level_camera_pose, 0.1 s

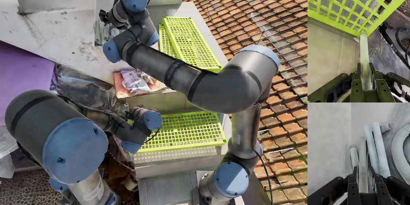R -218 497 800, -51 65 56, 81 57 8, 27. L -141 840 522, -45 69 56, -78 0 -63, 19. Camera 1019, 0 82 57, 100 0 0
R446624450449565556581557508027 L465710381455569556422500437019

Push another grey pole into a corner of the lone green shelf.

R445625450449565556582557508027 L465710380455569556422500437000
